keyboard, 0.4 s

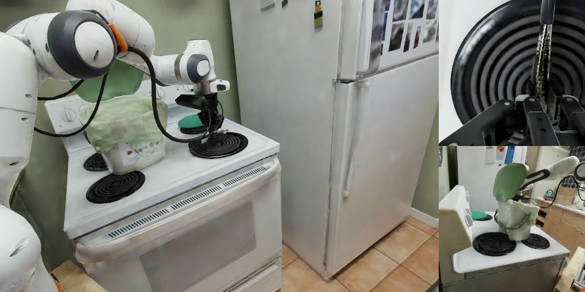R -73 370 883, 1 100 1, -67 0 74, 16. Camera 434, -6 43 90, 99 13 0

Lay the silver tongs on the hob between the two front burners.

> f1 x15
